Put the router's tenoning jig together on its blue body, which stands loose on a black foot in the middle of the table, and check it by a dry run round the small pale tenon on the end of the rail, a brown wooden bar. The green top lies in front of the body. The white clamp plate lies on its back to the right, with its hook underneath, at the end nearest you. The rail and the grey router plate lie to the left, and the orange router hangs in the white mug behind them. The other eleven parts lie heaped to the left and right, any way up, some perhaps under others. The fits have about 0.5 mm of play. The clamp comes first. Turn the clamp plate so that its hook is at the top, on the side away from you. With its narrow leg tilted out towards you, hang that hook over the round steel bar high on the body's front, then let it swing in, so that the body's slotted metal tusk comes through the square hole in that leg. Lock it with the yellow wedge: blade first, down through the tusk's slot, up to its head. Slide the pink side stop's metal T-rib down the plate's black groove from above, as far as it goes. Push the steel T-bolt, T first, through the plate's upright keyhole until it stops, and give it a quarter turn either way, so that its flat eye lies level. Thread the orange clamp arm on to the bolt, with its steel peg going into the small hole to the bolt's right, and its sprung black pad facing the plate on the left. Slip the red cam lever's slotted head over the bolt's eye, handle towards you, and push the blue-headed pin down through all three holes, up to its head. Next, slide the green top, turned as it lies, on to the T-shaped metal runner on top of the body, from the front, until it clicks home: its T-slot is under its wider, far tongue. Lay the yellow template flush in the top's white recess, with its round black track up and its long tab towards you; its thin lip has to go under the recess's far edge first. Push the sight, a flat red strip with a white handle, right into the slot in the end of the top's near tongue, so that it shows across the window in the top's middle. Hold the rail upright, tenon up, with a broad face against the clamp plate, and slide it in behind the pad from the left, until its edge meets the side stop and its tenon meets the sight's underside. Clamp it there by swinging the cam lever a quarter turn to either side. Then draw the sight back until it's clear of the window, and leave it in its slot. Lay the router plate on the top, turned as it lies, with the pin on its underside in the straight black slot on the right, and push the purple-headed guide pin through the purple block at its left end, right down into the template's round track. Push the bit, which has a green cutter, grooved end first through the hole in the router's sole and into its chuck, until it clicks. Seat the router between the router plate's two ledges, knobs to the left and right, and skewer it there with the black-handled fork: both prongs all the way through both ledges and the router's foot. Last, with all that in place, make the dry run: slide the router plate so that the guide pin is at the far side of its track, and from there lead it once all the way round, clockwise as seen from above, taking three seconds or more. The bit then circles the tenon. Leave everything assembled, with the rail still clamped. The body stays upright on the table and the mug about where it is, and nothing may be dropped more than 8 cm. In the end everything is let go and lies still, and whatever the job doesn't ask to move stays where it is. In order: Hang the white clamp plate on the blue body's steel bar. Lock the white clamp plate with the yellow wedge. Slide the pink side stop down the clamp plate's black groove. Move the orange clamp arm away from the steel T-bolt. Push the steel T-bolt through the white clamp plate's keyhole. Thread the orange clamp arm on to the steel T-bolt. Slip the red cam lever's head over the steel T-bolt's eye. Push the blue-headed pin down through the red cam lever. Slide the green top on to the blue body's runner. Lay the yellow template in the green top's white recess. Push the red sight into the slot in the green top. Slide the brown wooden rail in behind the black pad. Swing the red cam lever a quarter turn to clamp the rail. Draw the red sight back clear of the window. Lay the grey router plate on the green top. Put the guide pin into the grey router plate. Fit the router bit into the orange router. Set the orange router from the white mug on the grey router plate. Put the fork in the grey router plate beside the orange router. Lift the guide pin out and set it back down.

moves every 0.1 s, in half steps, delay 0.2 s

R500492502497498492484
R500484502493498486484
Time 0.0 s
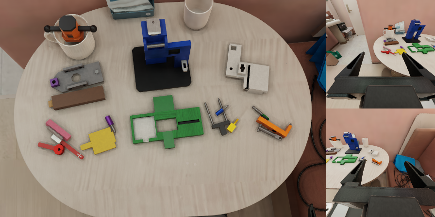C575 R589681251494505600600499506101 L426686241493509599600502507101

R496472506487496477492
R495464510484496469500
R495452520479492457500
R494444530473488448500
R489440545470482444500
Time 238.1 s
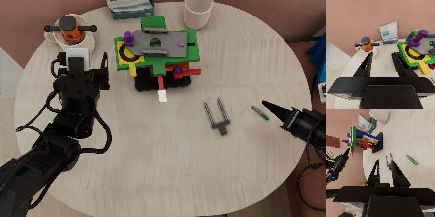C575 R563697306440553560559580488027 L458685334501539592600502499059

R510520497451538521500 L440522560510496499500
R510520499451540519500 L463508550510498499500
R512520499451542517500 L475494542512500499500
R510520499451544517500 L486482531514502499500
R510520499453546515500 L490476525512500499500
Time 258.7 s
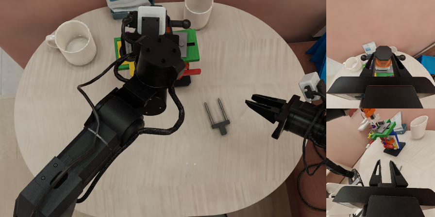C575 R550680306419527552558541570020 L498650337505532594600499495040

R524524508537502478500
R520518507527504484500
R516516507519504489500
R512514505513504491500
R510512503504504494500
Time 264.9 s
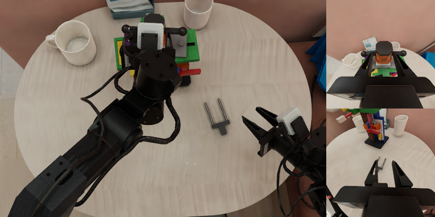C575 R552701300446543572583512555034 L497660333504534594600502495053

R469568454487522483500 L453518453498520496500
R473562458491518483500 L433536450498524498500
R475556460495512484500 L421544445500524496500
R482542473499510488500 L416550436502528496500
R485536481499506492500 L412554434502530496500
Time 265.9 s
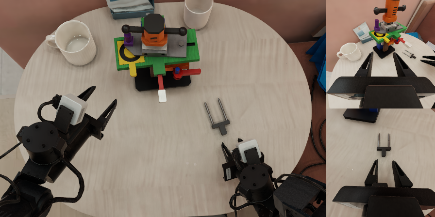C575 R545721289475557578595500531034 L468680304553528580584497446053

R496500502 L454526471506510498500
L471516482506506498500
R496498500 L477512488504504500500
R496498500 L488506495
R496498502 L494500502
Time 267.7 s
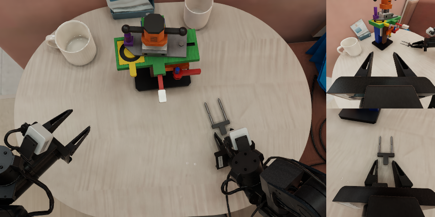C575 R541726297474556578595501531034 L457686296562523575577499436053

R502506502
R502506500
R502504500500500498466
R502504500500500498466
R502502500500500498481
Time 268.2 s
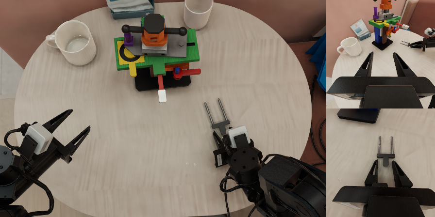C575 R541727298474557578595500531019 L457686296562523575577499436053

R502502500500500500488
R502502500500500500488
R502502500500500500488
hold
hold
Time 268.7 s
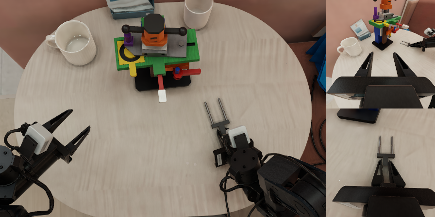C575 R541727298474556579595500531014 L457686296562523575577499436053

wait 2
R500490498
R500478498
R500456500500502500490
R498442500
R500420498504506504490
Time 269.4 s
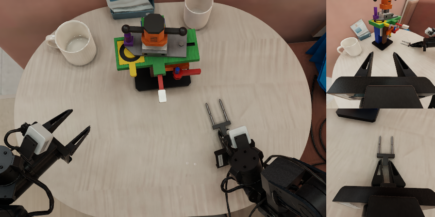C575 R542726297476560576595499531014 L457686296562523575577499436053

R503410490502508506490
R499400486504508506490
R495396486504510506490
R485394487504512504490
R479394489504512504490
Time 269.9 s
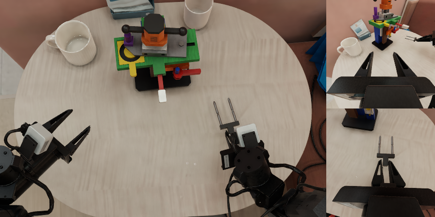C575 R544709293481562576597500524014 L457686296562523575577499436053

R462396492504512504490
R452398495504514504490
R426406503506514502490
R409418510508514501490
R389444519508512501490
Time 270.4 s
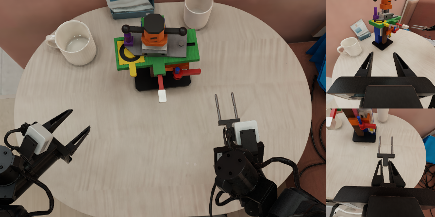C575 R536686291493561579600500509014 L457686296562523575577499436053

R378462524508512499490
R376484530508510499490
R378498530508508499490
R398508529508506499490
R412514526508504499490
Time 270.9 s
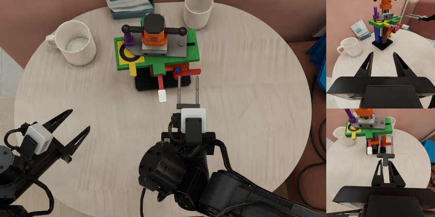C575 R510677297502555583600500498014 L457686296562523575577499436053

R442514524506504500490
R462508524
R482502523
R491496521
R499496518
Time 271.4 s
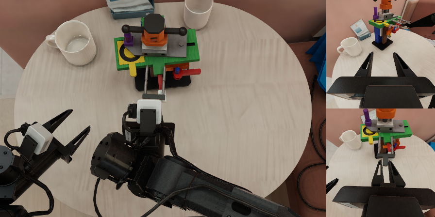C575 R496680303503552585600500496014 L457686296562523575577499436053

R499494514
R500496506
R500496502
R500496500
R500494500
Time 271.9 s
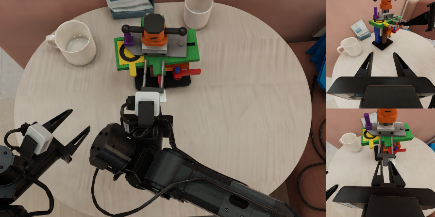C575 R496679306504552585600500496014 L457686296562523575577499436053

R500494500
hold
R502494504500498502490
R503492510500494502490
R505490508
R504492506
R500498504
R498500506
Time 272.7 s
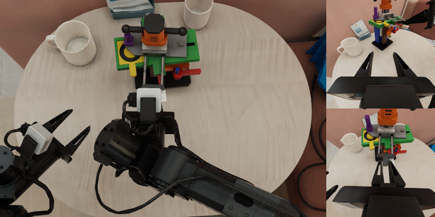C575 R496679307502552585600500498014 L457686296562523575577499436053

R499500508
R499500508
R499500508
R499498508
R499498508
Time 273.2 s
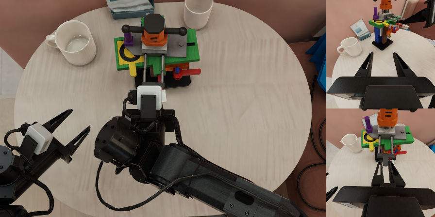C575 R496679308501552585600500498014 L457686296562523575577499436053

R499498512
R499500514
R499500514
R499500514
R499498516
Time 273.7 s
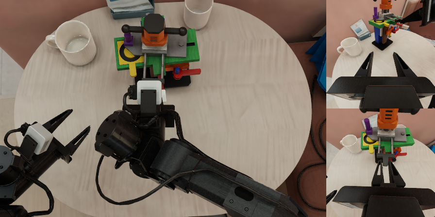C575 R496678311501552585600500498014 L457686296562523575577499436053

R499498514
R499498514
R501500514
R501500512
R501498514
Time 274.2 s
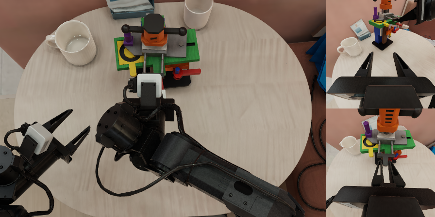C575 R496678314501552585600500498014 L457686296562523575577499436053

R499498516
R501500514
R501500512
R501500514
R501500514
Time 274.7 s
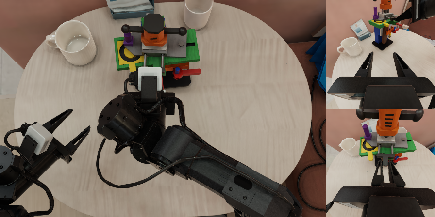C575 R497678317501553585600500498014 L457686296562523575577499436053

R501500514
R501498516
R501500514
R501500514
R501500516
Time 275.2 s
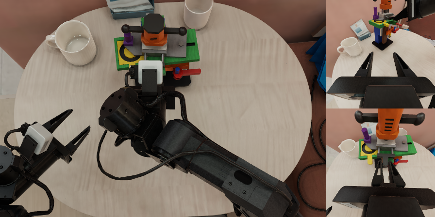C575 R497678320501553585600500498014 L457686296562523575577499436053

R501500514
R499500514
R501498516
R499500514
R499500508
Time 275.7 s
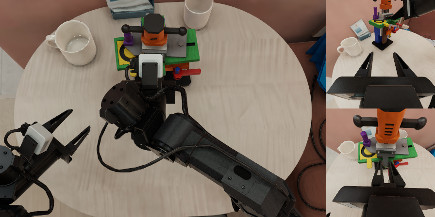C575 R497678324501553585600500498014 L457686296562523575577499436053

hold
hold
hold
R500500500500500500515 L505496508500496500479
R500500500500500500515 L511492519500494500479
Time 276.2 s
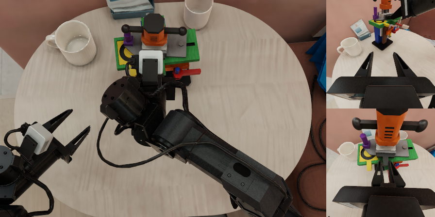C575 R497678324501552585600500498014 L457686296562523575577499436053

R501492488500500500511 L522486532502492502488
R500482474 L529484542500488502500
R502476464 L544474557502482502500
R503474460498496502500 L555466572504478502500
R522486469492492503500 L565462576506478498500
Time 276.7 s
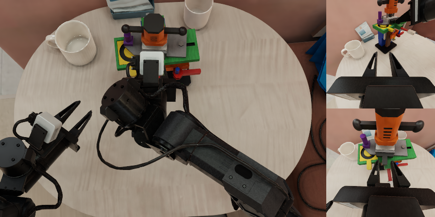C575 R497676322501552585600501498027 L462682305551523583585502447032

R541496481488488507500 L567460581506478496500
R561502488487484511500 L563466572506480496500
R575502489487482513500 L556466564506482496500
R585504486491478513500 L543478549504488496500
R587506484495474516500 L532486538502492496500
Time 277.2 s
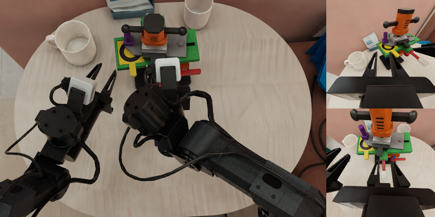C575 R505677317486561578599508512027 L475673324533518593594503466032

R595510482501472518500 L516496527
R597512482507470518500 L511502521
R603514481515468517500 L505504514
R606516479521468515500 L501504510
R606518479527468512500 L500504504
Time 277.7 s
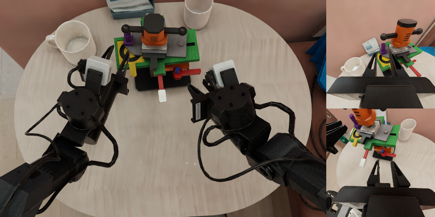C575 R524680313453554570588522543027 L480671330530516594595502469032

R601518481531470510500
R595522482532474506500
R587526484532476504500
R569524488524482502500
R555526492516490499500
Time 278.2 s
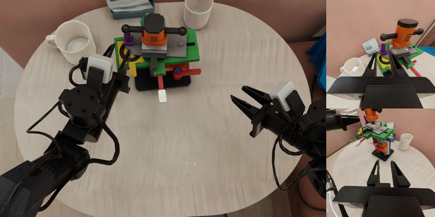C575 R546681309427527563567510573027 L480671331530516594595502469032

R537516492512492499500
R526512494510494501500
R514508497
R506508498
R500504498
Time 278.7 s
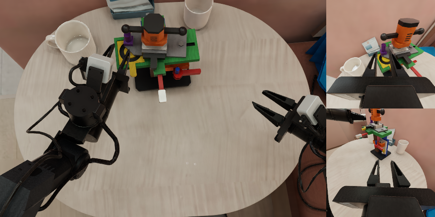C575 R555684308423520561562501578027 L480671331530516594595502469032

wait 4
L509506523
L519514545498500502500
L517514545
L512506533
L507498520
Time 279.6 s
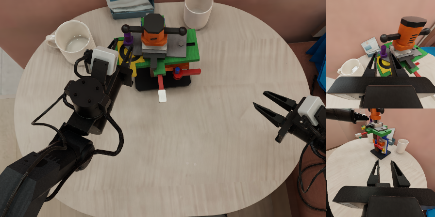C575 R555685307423520561562501578027 L482674337529518594595502470032

L507496514
L505500510
L503500508
L502498504
hold
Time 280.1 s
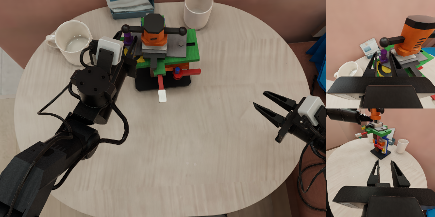C575 R555685307423520561562501578027 L483674340529518594595502470032

L502498500502500500468
L502498500502500500468
L502498500502500500483
L502498500500500500486
L500498500500500500486
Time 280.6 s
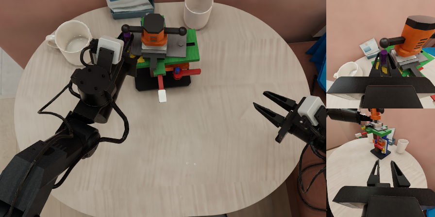C575 R555685307423520561562501578027 L483674341529517594595502470014

L500498500502500500486
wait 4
L498500502
L496502504
L500502502
L502502502
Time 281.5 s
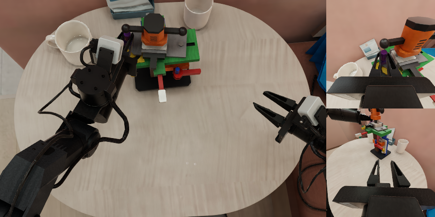C575 R555685307423520561562501578027 L483674341529516594595502470014

L506504500
L510506501
L514502501
L518502499
L520502497
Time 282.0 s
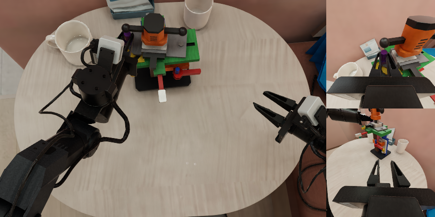C575 R555685307423520561562501578027 L484674341528516595596502471014

L520502495
L520502493
L520504493
L519504491
L517502489
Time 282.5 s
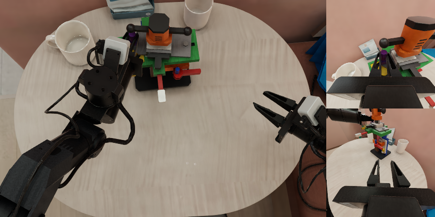C575 R555685307423520561562501578027 L486674341528516595596502471014

L517502487
L515500487
L513502485
L511502485
L511502483
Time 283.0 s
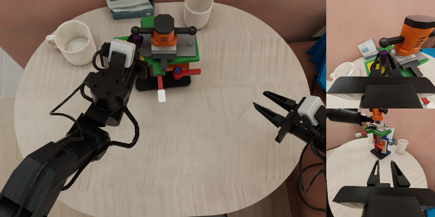C575 R555685307423520561562501578027 L489674339528516595596503471014

L509502483
L507502484
L505502484
L503502484
L501502484
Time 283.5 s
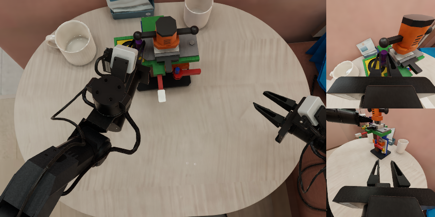C575 R555685307423520561562501578027 L490674336529516594596503471014

L499502484
L497502484
L493502486
L489502489
L489502489
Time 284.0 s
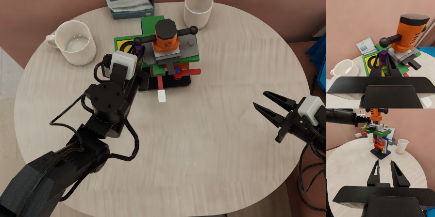C575 R555685307423520561562501578027 L489674333529516594595503470014

L489502489
L487502491
L485502491
L484502493
L482502495
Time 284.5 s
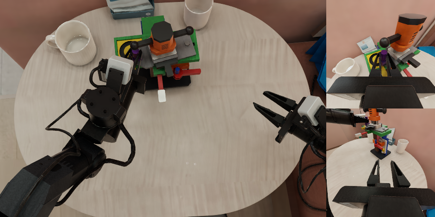C575 R555685307423520561562501578027 L487674331530516594595503470014

L482502497
L482502497
L482502499
L480502499
L480502501
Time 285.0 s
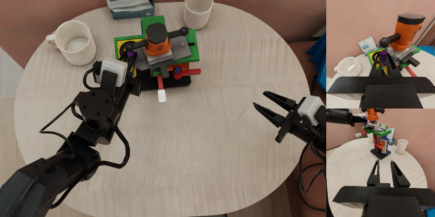C575 R555685307423520561562501578027 L485674330530516594595502469014

L480502503
L482502505
L482502507
L481502509
L483502509
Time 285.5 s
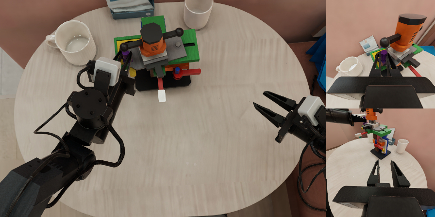C575 R555685307423520561562501578027 L482674331531516594595502469014

L483504511
L485504511
L487502513
L489504513
L491504513
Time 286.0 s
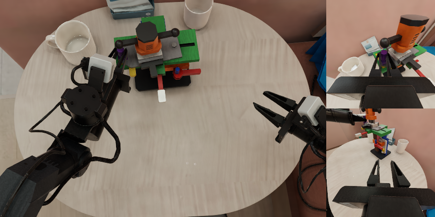C575 R555685307423520561562501578027 L480674332530516594595502469014

L493504514
L495502514
L497502514
L497502514
L499502514
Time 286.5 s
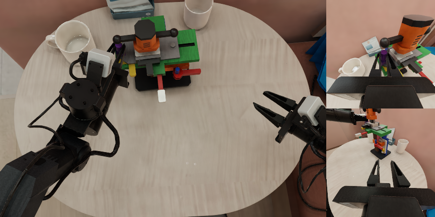C575 R555685307423520561562501578027 L479674335529516594595502470014

L503502514
L507502512
L509504511
L507504511
L509504511
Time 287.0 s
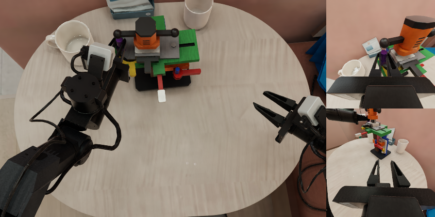C575 R555685307423520561562501578027 L479674338529516594595502470014

L511502509
L514502507
L516502507
L518502505
L518502503
